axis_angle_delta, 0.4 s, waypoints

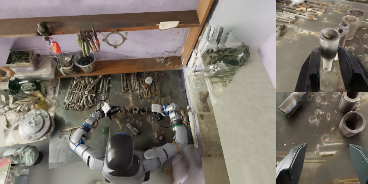R 300 -174 96, 4 63 -77, 100 -7 -1, 59. L 360 66 67, 47 -84 -28, -87 -49 -1, 22. Camera -105 -47 1119, 49 -2 -87, -1 -100 2

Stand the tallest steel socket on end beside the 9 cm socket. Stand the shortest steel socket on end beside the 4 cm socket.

right position: -2.2 -1.1 -0.4; rotation: -0.08 0.01 1.00 11.5; gripper: 5.3
left position: -1.5 1.6 1.1; rotation: -0.05 0.95 -0.31 1.4; gripper: 2.2
